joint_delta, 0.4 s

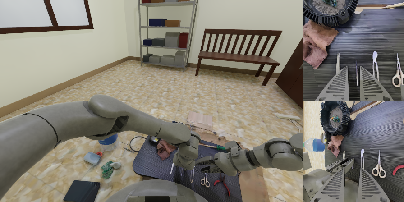R joints 80 -88 -175 -110 133 -24 -2, 380 -233 100, 30 54 -79, -30 -73 -61, 43. L joints -26 -4 117 -76 -143 15 55, 424 -155 18, 26 -9 -96, -39 -92 -2, 32. Base. Camera 36 26 728, 84 -1 -54, -1 -100 1

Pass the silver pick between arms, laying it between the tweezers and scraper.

R500500500500500500500502 L502499501502501500499504 B500500499
